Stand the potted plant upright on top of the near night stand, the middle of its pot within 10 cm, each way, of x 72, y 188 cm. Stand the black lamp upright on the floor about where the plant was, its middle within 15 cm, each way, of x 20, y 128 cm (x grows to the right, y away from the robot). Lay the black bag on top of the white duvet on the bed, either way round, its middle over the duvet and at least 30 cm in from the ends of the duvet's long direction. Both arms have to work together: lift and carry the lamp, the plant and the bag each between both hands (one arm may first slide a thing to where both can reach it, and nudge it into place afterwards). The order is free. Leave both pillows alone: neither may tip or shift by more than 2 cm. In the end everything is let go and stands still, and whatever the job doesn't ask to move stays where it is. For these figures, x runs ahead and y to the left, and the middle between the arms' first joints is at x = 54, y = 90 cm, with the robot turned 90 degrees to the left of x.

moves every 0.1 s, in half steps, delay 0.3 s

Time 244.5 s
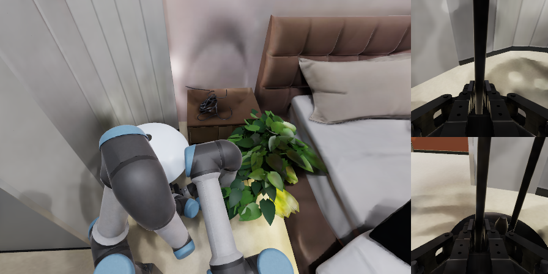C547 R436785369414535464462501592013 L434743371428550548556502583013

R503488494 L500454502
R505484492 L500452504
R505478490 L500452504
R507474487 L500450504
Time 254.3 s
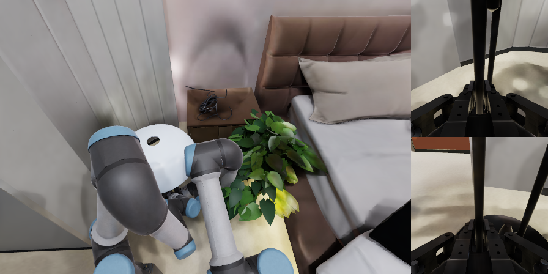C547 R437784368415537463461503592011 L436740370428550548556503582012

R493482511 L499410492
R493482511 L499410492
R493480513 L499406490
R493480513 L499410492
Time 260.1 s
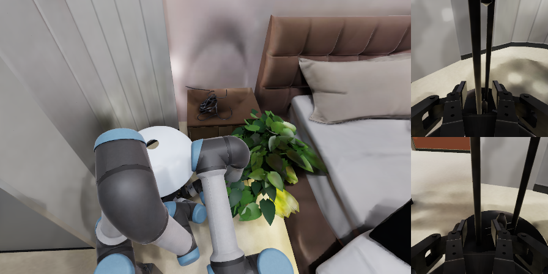C547 R445784372415537463461502592035 L444741364429551548556501583036

R479502486 L490508499
R479504486 L490508499
R483504487 L492506499
R485506489 L492506501
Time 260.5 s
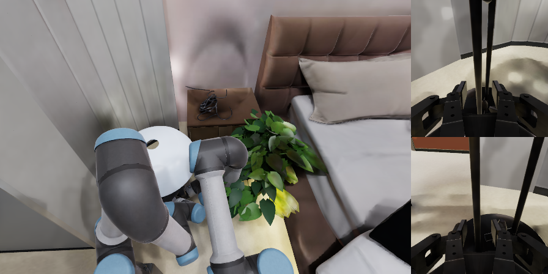C547 R442783371415537463461501592035 L443742364429553547556501583036

R487506489 L494504501
R487508489 L494504501
R487508489 L494504501
R487508489 L494504501
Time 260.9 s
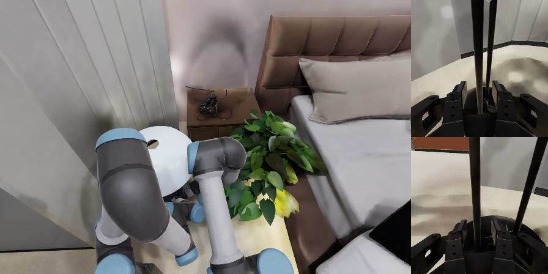C547 R440783370415537464461501592035 L442743364429553547556501583036

R489508491 L494504501500502500500
R489506491 L494504501
R489506491 L496502500
R489506491 L498502500
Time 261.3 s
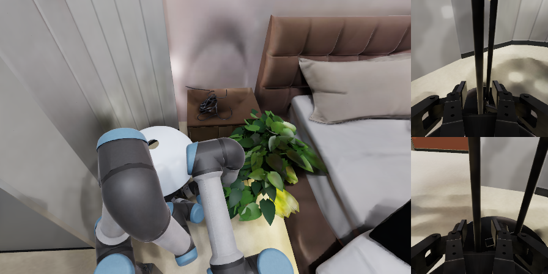C547 R439783369415537464461501592035 L442743364429553547556501583036

R489506491
R489508491 L500502500
R491508491
R491508491 L500502500
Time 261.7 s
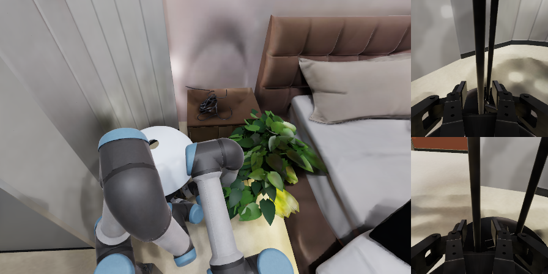C547 R438784369415537464461501592035 L441744364430553548557501582036

R491506489 L498502500
R491506489
R491506491
R493506491498500500464
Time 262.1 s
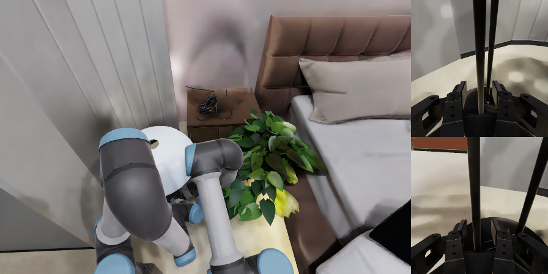C547 R437784369415537464461501592035 L441744364430553548557501582036

R493504493498500500464
R495504492498500500464
R495504494
R497504494500500500479
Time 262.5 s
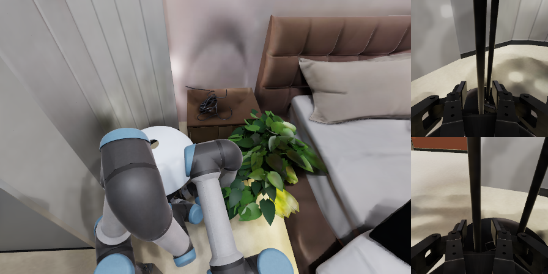C547 R436784368414537464461501592035 L441744364430553548557501582036

R499502492500500500488
R499502492500500500488
R499502492500500500488
R499502492
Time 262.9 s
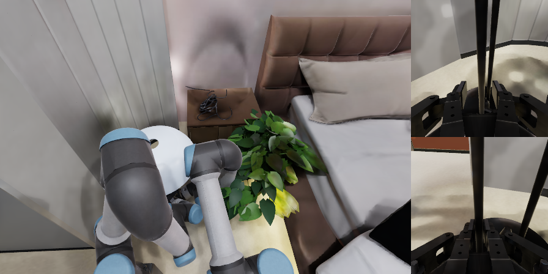C547 R436784368414537464461501592011 L441744364430553548557501582036

R499502492
R499502492
R499502492
R499502492
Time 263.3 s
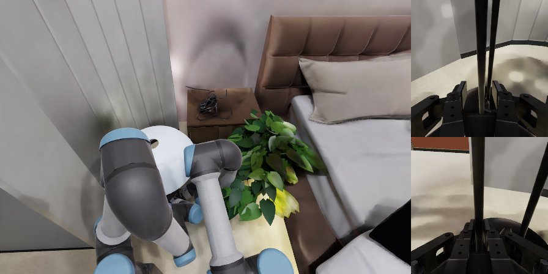C547 R436784368414537464462501592011 L441744364430553548557501582036

R499502494
R499502494
R499502494
R499502494
